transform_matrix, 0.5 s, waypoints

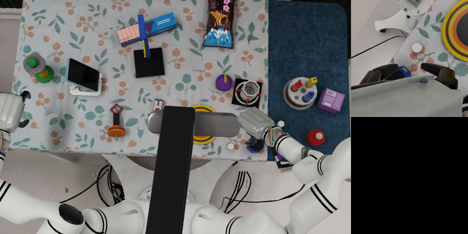R 286 -223 89, -40 14 -91, 76 60 -24, 36, tips -4 73 130, -2 131 137, -12 91 82, -30 90 78, -49 95 76. L 324 443 185, 23 -29 -93, 96 -6 26, 63, tips 16 56 135, 17 137 142, 22 87 83, 39 88 76, 57 95 71. Camera 70 -19 1449, 20 1 -98, 5 -100 0
right matrix: -0.512 0.761 -0.398 0.286 0.787 0.602 0.138 -0.223 0.345 -0.243 -0.907 0.089; gripper: 0.036; thumb: -0.004 0.073 0.130; index: -0.002 0.131 0.137; middle: -0.012 0.091 0.082; ring: -0.030 0.090 0.078; little: -0.049 0.095 0.076
left matrix: 0.135 0.963 0.232 0.324 0.956 -0.064 -0.288 0.443 -0.262 0.261 -0.929 0.185; gripper: 0.063; thumb: 0.016 0.056 0.135; index: 0.017 0.137 0.142; middle: 0.022 0.087 0.083; ring: 0.039 0.088 0.076; little: 0.057 0.095 0.071

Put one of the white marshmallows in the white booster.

right matrix: -0.677 0.713 -0.183 0.271 0.688 0.701 0.187 -0.202 0.261 0.001 -0.965 0.060; gripper: 0.038
left matrix: 0.133 0.964 0.232 0.324 0.956 -0.063 -0.287 0.442 -0.262 0.260 -0.930 0.185; gripper: 0.068; thumb: 0.016 0.057 0.135; index: 0.017 0.136 0.142
